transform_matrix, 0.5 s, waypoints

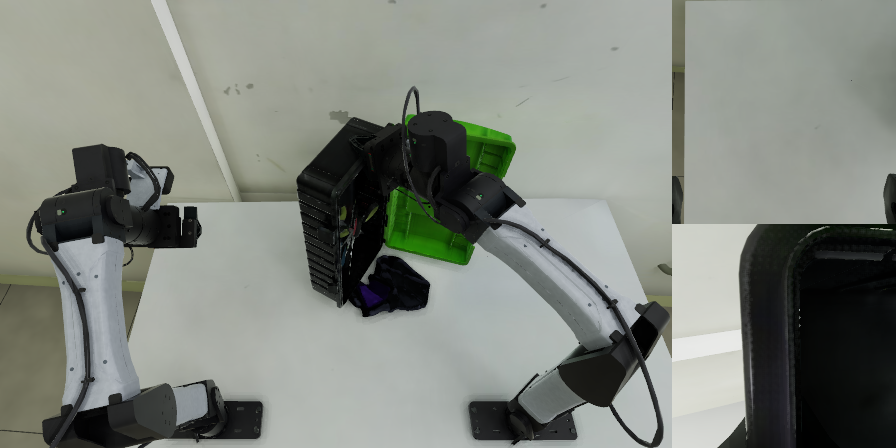R 384 13 397, 73 62 -30, -24 -18 -95, 12. L 274 350 302, 46 -2 -89, -1 -100 2, 98. Camera -98 35 918, 53 3 -85, 1 -100 -3
right matrix: 0.644 -0.239 0.726 0.384 -0.765 -0.183 0.618 0.013 -0.014 -0.954 -0.301 0.397; gripper: 0.012
left matrix: 0.888 -0.008 0.460 0.274 0.002 -1.000 -0.022 0.350 0.460 0.021 -0.888 0.302; gripper: 0.098

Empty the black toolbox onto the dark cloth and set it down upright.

right matrix: 0.661 -0.110 0.742 0.352 -0.745 0.022 0.666 -0.008 -0.090 -0.994 -0.067 0.425; gripper: 0.000
